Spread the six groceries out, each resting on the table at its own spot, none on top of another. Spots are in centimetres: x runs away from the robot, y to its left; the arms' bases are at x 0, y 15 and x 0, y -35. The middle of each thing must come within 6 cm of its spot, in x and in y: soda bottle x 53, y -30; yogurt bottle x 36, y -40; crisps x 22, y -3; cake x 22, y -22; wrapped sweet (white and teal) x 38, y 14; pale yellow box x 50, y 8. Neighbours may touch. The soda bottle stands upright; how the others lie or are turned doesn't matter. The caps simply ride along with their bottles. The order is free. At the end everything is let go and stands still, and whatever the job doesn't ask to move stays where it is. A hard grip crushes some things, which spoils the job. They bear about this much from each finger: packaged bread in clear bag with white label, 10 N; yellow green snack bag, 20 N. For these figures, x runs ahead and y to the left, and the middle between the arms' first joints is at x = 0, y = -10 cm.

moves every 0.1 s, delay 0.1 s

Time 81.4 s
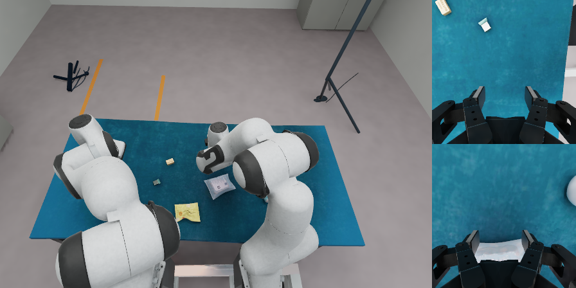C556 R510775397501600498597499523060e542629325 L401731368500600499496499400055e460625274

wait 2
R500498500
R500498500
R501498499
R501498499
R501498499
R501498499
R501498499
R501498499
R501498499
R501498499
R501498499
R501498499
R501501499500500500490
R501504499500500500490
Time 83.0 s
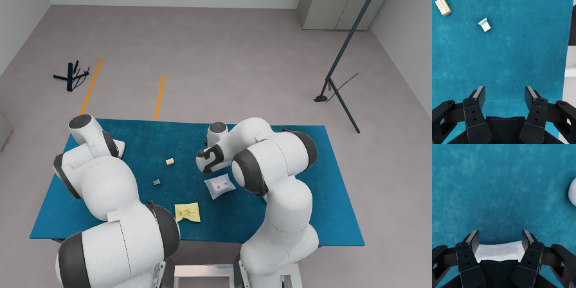C556 R510776398501600498597499523059e542629326 L401731368500600499496499400055e460625274

R501507499500500500491
R501510499
R501513499
R501515499
R500517499
R500519500
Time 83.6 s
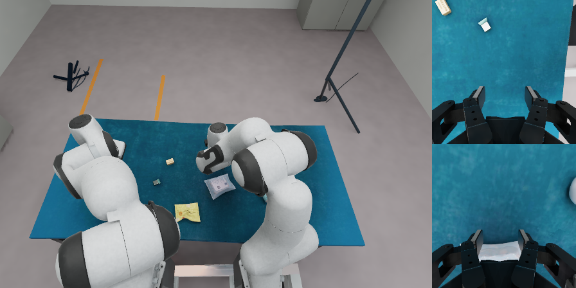C556 R510777397502600497597499523050e542630327 L401731368500600499496499400055e460625274

R500519501
R500519502
R500519502
R500518503
R500516503
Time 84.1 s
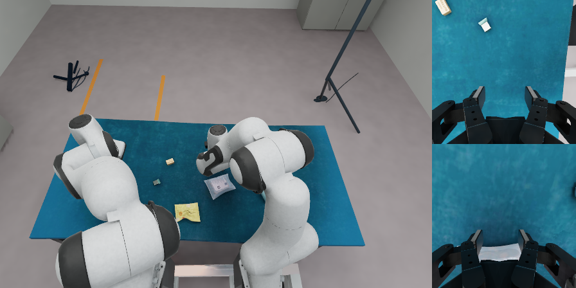C556 R510780396502600497597499523050e541631329 L401731368500600499496499400055e460625274

R500513504
R500511504
R500509504
R500509505
R500509504
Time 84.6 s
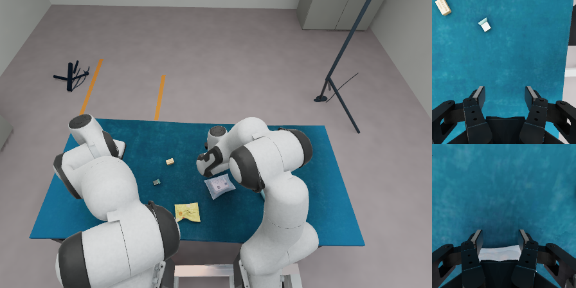C556 R510781396502600497597499523050e541632330 L401731368500600499496499400055e460625274

R500508504
R500507503
R500504503
R500501503
R500498502
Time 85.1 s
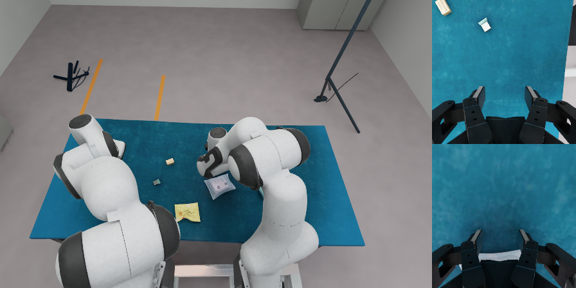C556 R510784397501600498597499523050e540633332 L401731368500600499496499400055e460625274

R500498501
R500498500
R500498499
R500498498
R500499498
R500499498
R500499498
R500499498
R500499498
R500499498
R500499498
R500499498
R500499498
R500499498
R502499493
R503499488
R504498480
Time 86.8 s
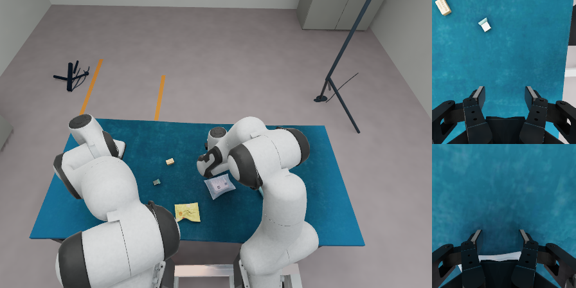C556 R511784396502600497597499523050e540633331 L401731368500600499496499400055e460625274

R505497474
R506495468
R507494464
R508494459
R509494456503500502500
